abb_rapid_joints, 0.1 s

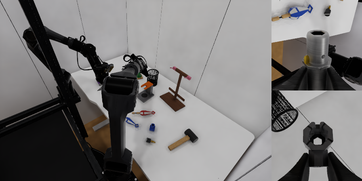R joints 43 102 -74 -33 5 -101, 394 47 244, 67 57 -47, -19 75 63, 20. L joints -28 70 -37 -64 52 4, 159 48 205, -1 -80 -60, 13 -59 79, 18. Camera -83 -512 696, 46 59 -67, 79 -61 0
T_ROB_R: MoveAbsJ [42.9,102.3,-74.0,-33.2,5.4,-100.6], vmax, fine, tool0;
T_ROB_R: g_MoveTo 19.6;
T_ROB_L: MoveAbsJ [-27.7,69.7,-37.5,-64.1,51.6,3.8], vmax, fine, tool0;
T_ROB_L: g_MoveTo 17.6;

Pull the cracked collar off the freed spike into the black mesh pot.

T_ROB_R: MoveAbsJ [44.7,110.9,-86.2,-41.3,16.6,-101.6], vmax, fine, tool0;
T_ROB_R: g_MoveTo 0.0;
T_ROB_L: MoveAbsJ [-27.0,69.6,-37.1,-63.9,51.8,4.4], vmax, fine, tool0;
T_ROB_L: g_MoveTo 0.0;
